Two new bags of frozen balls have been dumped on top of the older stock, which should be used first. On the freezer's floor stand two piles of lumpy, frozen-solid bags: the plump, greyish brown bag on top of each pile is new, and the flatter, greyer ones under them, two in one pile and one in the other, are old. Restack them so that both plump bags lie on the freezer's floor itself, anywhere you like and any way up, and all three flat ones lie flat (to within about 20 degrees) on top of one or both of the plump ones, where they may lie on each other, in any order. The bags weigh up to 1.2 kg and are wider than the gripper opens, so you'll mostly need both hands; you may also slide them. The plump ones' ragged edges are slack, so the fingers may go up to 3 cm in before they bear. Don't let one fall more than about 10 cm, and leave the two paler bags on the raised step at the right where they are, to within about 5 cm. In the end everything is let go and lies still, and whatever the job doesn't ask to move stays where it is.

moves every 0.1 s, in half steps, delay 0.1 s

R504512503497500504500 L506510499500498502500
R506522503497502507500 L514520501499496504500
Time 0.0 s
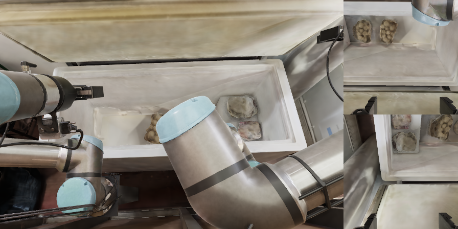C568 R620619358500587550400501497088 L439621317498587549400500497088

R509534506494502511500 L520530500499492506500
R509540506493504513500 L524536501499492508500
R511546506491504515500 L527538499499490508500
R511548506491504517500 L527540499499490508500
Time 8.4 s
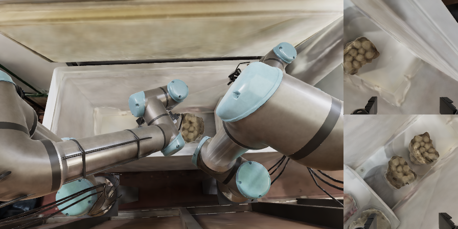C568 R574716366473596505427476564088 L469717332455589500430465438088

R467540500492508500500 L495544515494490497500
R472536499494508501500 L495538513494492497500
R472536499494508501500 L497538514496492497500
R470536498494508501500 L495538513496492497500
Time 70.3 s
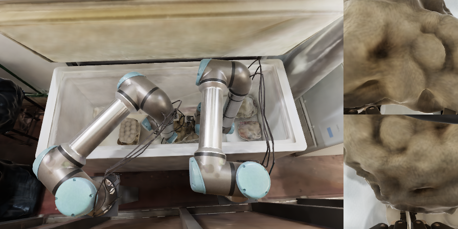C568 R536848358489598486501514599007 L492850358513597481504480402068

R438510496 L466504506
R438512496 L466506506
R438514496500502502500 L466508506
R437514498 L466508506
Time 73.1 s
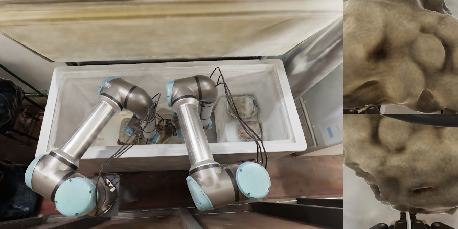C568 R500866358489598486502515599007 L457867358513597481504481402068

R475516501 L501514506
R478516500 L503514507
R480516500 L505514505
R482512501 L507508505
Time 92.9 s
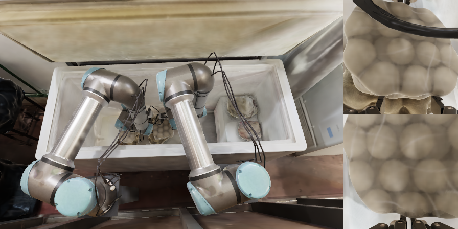C568 R503840361512598482498518598007 L462844359541588474497473404068

R448506504 L474502509
R446512506 L472506509
R442516503 L470512507
R451516501 L477510506
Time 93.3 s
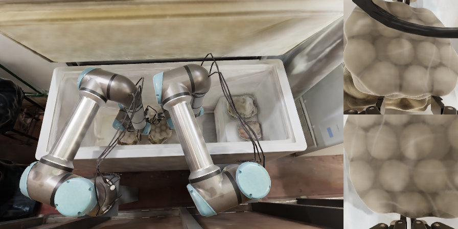C568 R498841362512598482498518598007 L457845359541588475497473404068

R459516500 L485512505
R467514502 L493512505
R475516501 L501512506
R479516502 L505512505
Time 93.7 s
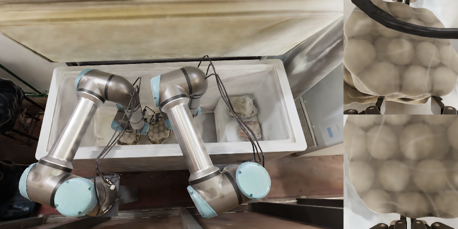C568 R495843362512598482498518598007 L455847359541588475497473404068

R481516503 L507512505
R483516503 L509512506
R483512503 L509508506
R483508503 L509504506
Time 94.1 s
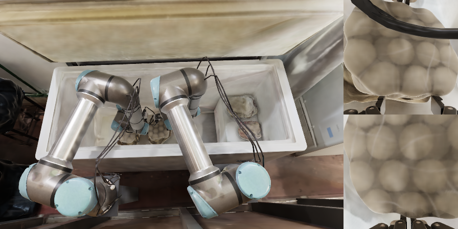C568 R495845362512598482498518598007 L454849359541588475497474404068

R491506502 L501502504
R498504502 L495502503
R504502501 L490502500
R508502500 L486502499
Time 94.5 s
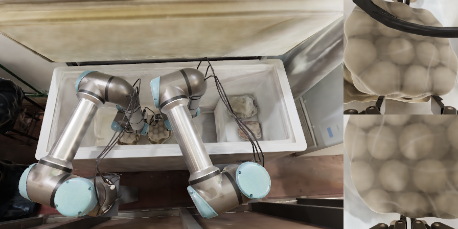C568 R495846362512598482498518598007 L454850359541588475497474404068

R513490498 L484490499
R514478499 L482480499
R516466499 L482468499
R513456505 L483458503
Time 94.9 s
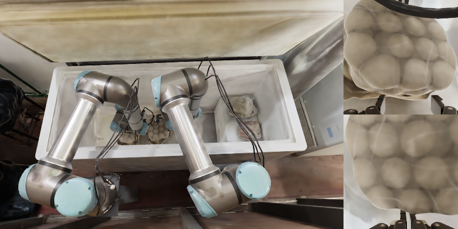C568 R497845361511598482498518598007 L452849359542587475497474404068

R511462504 L487462506
R507470505 L491470504
R503480505 L493480505
R501488504 L497488504
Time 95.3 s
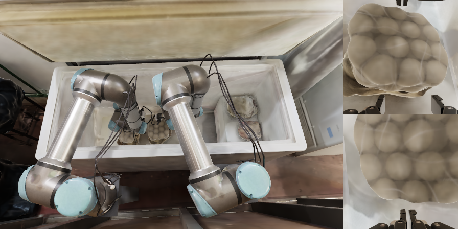C568 R498841361511598482498518598007 L451845359542587475497474404068

R499492504 L497492504
R499494504 L499496504
R499496504 L499496504
R499498504 L499498504
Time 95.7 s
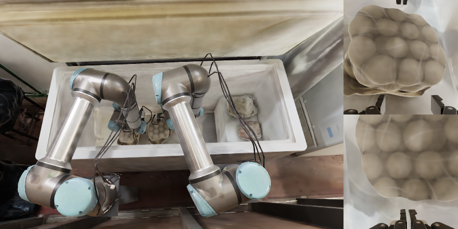C568 R498840361511598482498518598007 L450844359542587475497474404068

hold
hold
hold
hold
R500490500501502506516 L500488500500500502507
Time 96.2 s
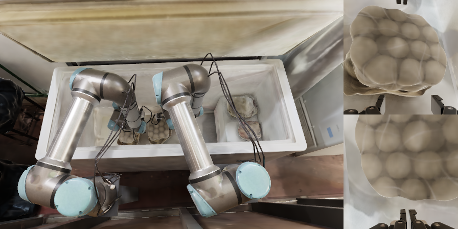C568 R498840361511598483498518598007 L450844359542587475497474403068

R502478500500502510516 L498476500501500504507
R504468499501504516516 L498466500503502505507
R505462497501504518516 L496458499503502507507
R505458497500504520523 L496454499505502507505
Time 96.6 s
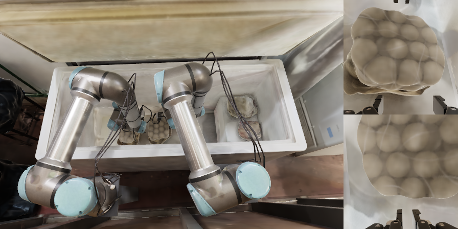C568 R498838362507598483498517598020 L450842359541588475497475403074

R505456497500504520516 L496452499505502507500
R505456497500504522516 L496452499505502507500
R505456497498504522516 L496452499505502507500
R505456497498504522522 L496452499505502507500
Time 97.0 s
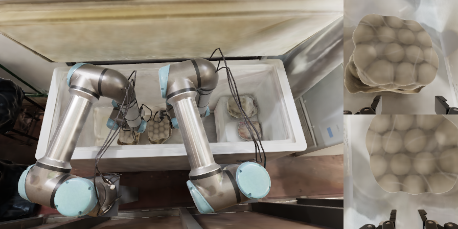C568 R499833362499599483498517599037 L449836360538590477497476403078

R505456497500504522516 L496452499505502507500
R503456496500504522516 L496452499505502507500
R503458496500504520516 L496452499505502507500
R503458496500504520522 L496452499505500507506
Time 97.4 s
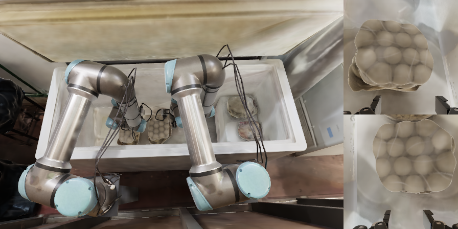C568 R499828361489598483498517598053 L449830360535591478496478402078

R503458496500504520516 L496452499505500507506
R503458496500504522516 L496452499505500507506
R502460498500502522516 L496454499503502507506
R500460498500502522522 L496452499503502507505
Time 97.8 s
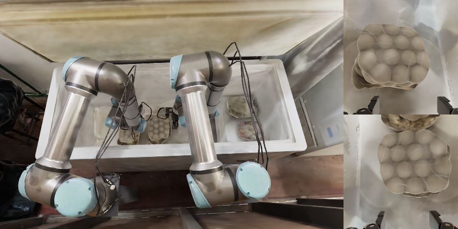C568 R500822361479596483499517599072 L448824360532593480497480402084

R500462498500504522517 L496452499503502507500
R499462496500504522517 L496452499504502509500
R499464496498504520517 L496454499504502509500
R499472496499502516506 L498464500503500507500
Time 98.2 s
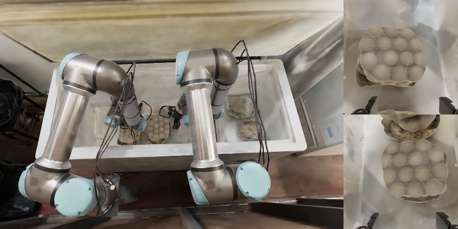C568 R500818361472594483498517599085 L447819360529594481497481402087

R499480496500502510500 L500476500
R500488498499500506500 L500486498
R500494498 L500494498
hold
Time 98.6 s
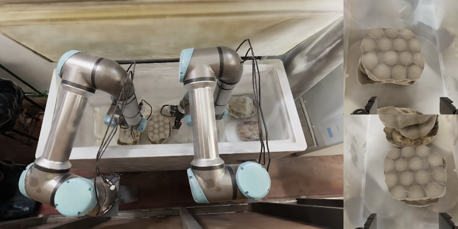C568 R500815361467593483498517599088 L447815360527595482497482402088

hold
hold
hold
hold
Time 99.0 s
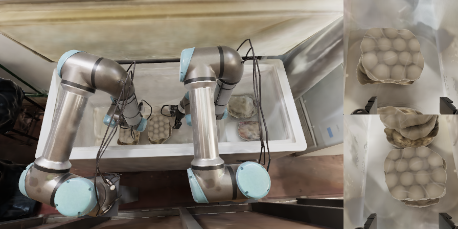C568 R500815361466593483498517598088 L447815360527595482497482402088

hold
hold
hold
hold
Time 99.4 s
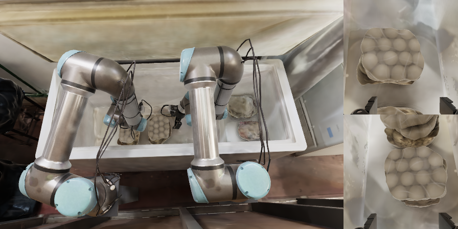C568 R500815361466593483498517598088 L447815360527595482497482402088

hold
hold
hold
hold
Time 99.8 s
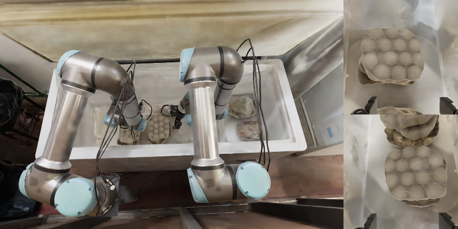C568 R500815361466593483498518598088 L447815360527595482497482402088

hold
hold
hold
hold
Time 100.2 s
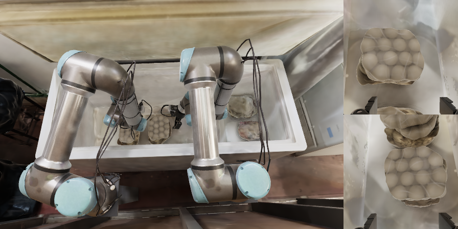C568 R500815361466593483498517598088 L447815360527595482497482402088

done
